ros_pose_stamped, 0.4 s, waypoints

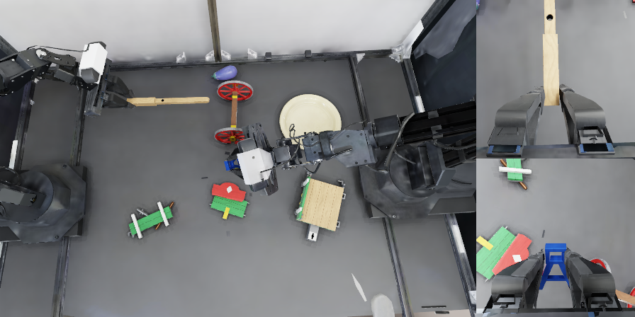R 35 -24 159, 9 74 -67, 91 21 36, 21. L 229 224 128, -9 -68 -73, -99 11 2, 16. Camera -162 -30 810, 31 -1 -95, -6 -100 -1
right_pose: {position: {x: 0.0345, y: -0.0241, z: 0.1589}, orientation: {x: -0.513, y: -0.755, z: -0.364, w: 0.185}}
right_gripper: {position: 0.0211}
left_pose: {position: {x: 0.2295, y: 0.2244, z: 0.1281}, orientation: {x: 0.623, y: -0.689, z: 0.241, w: 0.280}}
left_gripper: {position: 0.0156}

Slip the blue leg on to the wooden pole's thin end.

right_pose: {position: {x: 0.0934, y: -0.0253, z: 0.1739}, orientation: {x: -0.538, y: -0.673, z: -0.438, w: 0.255}}
right_gripper: {position: 0.0000}
left_pose: {position: {x: 0.2340, y: 0.2220, z: 0.1337}, orientation: {x: 0.618, y: -0.690, z: 0.249, w: 0.282}}
left_gripper: {position: 0.0000}
